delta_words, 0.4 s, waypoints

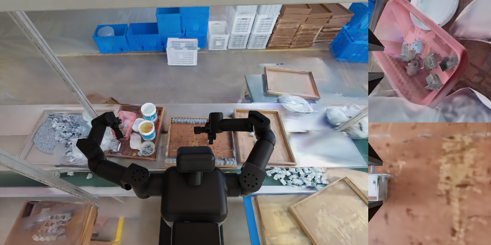R 169 1159 616, 0 100 0, 1 0 100, 48. L -546 1107 746, -22 84 49, -89 4 -46, 31. Camera 1274, -2 83 56, 100 2 0

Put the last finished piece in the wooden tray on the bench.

R right 110 up 97 away 14 tipaway 12 cw 8 tipright 9 close 11 L right 0
